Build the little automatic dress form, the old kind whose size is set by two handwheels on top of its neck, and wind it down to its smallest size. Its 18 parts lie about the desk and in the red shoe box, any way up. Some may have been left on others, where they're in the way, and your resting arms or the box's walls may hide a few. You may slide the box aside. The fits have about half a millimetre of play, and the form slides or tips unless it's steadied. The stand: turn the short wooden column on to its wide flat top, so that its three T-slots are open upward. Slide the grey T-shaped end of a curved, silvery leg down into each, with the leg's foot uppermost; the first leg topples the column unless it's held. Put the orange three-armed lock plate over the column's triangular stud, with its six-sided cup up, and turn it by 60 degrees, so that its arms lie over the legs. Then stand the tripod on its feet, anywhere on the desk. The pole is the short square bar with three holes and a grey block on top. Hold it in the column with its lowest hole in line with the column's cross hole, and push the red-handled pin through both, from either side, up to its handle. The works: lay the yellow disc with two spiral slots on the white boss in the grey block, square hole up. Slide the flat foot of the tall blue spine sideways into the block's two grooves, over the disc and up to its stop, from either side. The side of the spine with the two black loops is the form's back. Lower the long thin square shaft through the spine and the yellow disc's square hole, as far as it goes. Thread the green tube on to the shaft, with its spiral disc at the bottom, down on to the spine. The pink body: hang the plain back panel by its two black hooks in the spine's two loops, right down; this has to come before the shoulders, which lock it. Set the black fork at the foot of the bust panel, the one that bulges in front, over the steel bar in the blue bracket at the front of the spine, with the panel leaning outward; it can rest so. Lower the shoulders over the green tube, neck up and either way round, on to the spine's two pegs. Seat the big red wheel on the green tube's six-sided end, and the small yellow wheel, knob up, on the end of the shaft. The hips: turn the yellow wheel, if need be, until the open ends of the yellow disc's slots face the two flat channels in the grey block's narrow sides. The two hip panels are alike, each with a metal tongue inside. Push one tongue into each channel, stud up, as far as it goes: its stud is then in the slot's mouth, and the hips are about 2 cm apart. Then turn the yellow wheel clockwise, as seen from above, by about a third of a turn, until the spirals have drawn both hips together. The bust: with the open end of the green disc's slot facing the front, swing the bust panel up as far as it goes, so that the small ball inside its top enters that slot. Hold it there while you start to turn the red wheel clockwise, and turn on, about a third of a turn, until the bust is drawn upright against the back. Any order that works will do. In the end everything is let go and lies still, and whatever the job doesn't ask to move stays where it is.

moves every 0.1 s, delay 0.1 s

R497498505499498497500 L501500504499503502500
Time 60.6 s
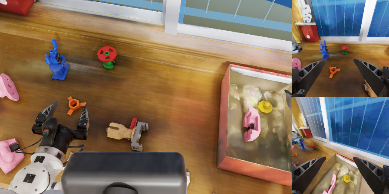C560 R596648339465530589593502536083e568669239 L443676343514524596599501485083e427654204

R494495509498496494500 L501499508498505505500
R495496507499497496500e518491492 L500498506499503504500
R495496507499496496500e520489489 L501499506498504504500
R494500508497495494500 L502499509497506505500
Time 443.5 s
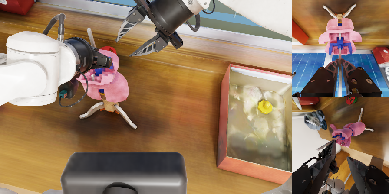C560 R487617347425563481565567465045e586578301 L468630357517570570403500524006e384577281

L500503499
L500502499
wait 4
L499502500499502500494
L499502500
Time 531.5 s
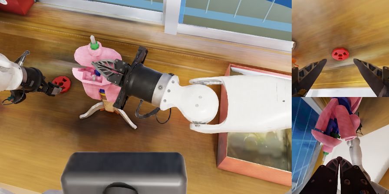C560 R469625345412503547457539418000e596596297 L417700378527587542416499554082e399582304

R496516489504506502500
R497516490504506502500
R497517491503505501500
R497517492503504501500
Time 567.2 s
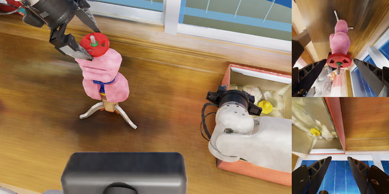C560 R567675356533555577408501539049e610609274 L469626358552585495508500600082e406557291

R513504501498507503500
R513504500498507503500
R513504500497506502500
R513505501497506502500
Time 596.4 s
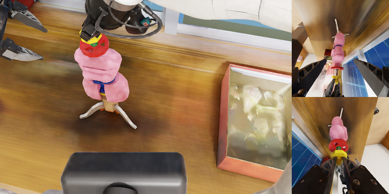C560 R467613357454586523455500411017e555545290 L438625359568573507491499600082e393561279

R502505500
R501504501
R500504500
R500505500
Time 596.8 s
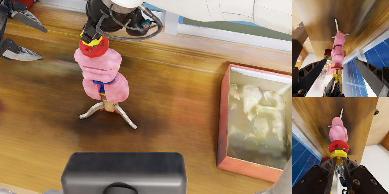C560 R467615357455586523455501410017e553544289 L438625359568573507491499600082e393561279

R500505500e493497496
R501505500e492496496
R501504500
R501504500
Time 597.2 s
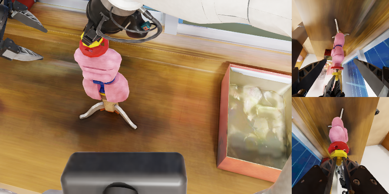C560 R467616357455586523455501410017e552543288 L438625359568573507491499600082e393561279

R501503500
R501503500
R501503500
R501503500
R501503500
R501503500
R500500500
hold
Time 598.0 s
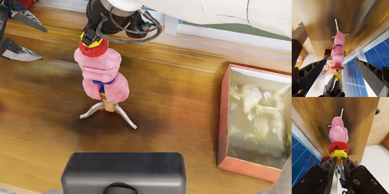C560 R467616357455586523455501410017e551543288 L438625359568573507491499600082e393561279

hold
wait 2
R500500500500503500490
R500500500500507500490
R501500499501513500490
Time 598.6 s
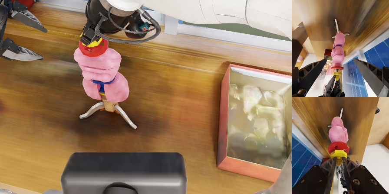C560 R467616358455586525452500412017e550542287 L438625359568573507491499600082e393561279

R501500500501517500490
R501500499500517499490
R501500500500517499490
R502500500501518499490
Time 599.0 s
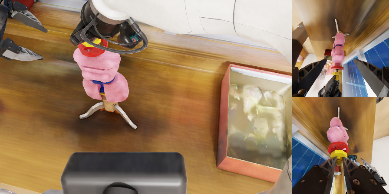C560 R467616358462586534432500426017e545539281 L438625359568573507491499600082e393561279

R502500500501518499490e475491479
R502500500500517499490
R502500500500518499490
R502500500501518499490
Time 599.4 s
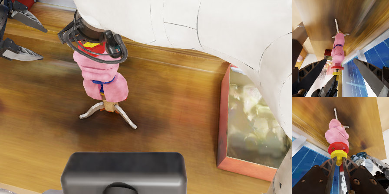C560 R467616358472586543415499447017e536536274 L438625359568573507491499600082e393561279

R501500500501518499490
R502500500500518499490
R501500500500517499490
R501500501500518499490e488504501
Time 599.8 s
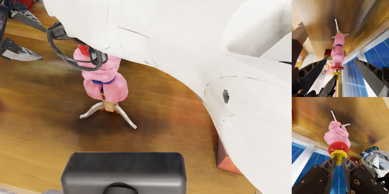C560 R467616358485586549404499472017e526536269 L438625359568573507491499600082e393561279

R501500500500518499490e492504507
R497501499500509500490
R497500499
hold
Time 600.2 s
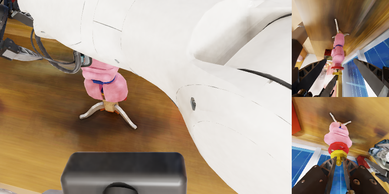C560 R468616358495586551400501490017e522537270 L438625359568573507491499600082e393561279

hold
R500501499500500500515
R500501499500500500515
R500500500500500500512
hold
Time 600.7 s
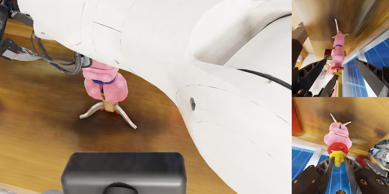C560 R468617358496586551400501490029e522537270 L438625359568573507491499600082e393561279

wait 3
R500499500
R500498500
R499498500500492500500
R499498500500484500500e527497512
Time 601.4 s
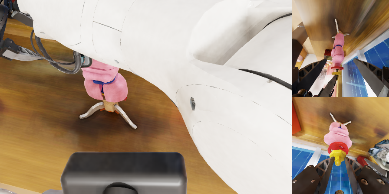C560 R467616358494586551401501488030e523537270 L438625359568573507491499600082e393561279

R501500499500482501500e532497515
R499503497498481501500
R500502497499481500500
R500501499499482501500
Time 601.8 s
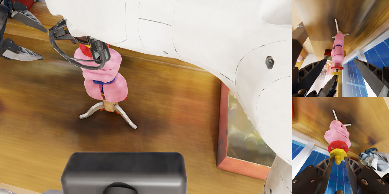C560 R467616358481586548408502461030e534537275 L438625359568573507491499600082e393561279

R500502498499482501500
R500501498499481501500
R500501498499481501500
R500501499499482501500
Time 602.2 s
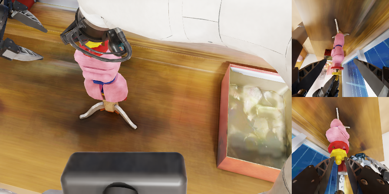C560 R467616358469586541423502437030e544539281 L438625359568573507491499600082e393561279

R499501499499482501500
R499500499499481501500
R499500499499481501500
R499499500499482501500
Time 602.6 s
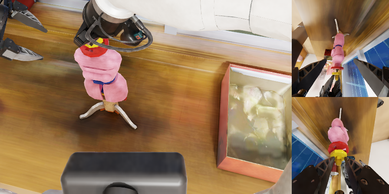C560 R467616357459586530444502417030e553543288 L438625359568573507491499600082e393561279

R499499500499482501500e504508510
R500499500500482501500e500506507
R502501502501482500500
R501501502500482500500
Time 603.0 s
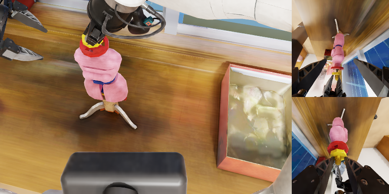C560 R467616357452586517469501405030e555547293 L438625359568573507491499600082e393561279

R501500502499482500500
R500500502500482500500
R500500502500482500500
R500500501500482500500
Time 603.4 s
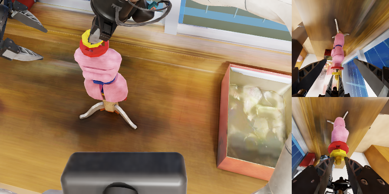C560 R467616356449586503497501400030e554551297 L438625359568573507491499600082e393561279

R501500502500490501500
R501501502
hold
hold
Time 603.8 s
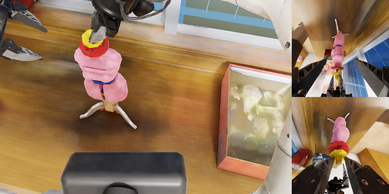C560 R467616357449586496509501400030e551553300 L438625359568573507491499600082e393561279

hold
R502500501500496498493
R503500501499491497493
R501500502499494498472
R500500502500499500475
R500500500500500500484
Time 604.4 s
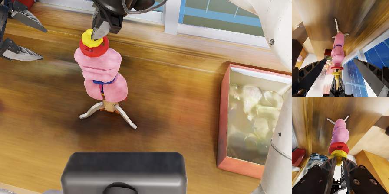C560 R468616357451587491517500401017e549554302 L438625359568573507491499600082e393561279

R500500500500500500484
R500500500500500500484
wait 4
R500500500500504500490
R500500500500508500490
R501500499500514499490
R500500498500518499490
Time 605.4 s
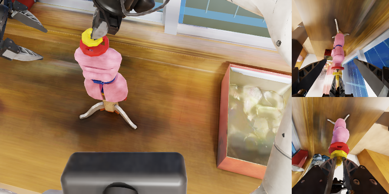C560 R468616358451587496508500400017e550553300 L438625359568573507491499600082e393561279

R500500497500518500490
R501500497500518500490
R501500497500518500490
R500500496500518499490
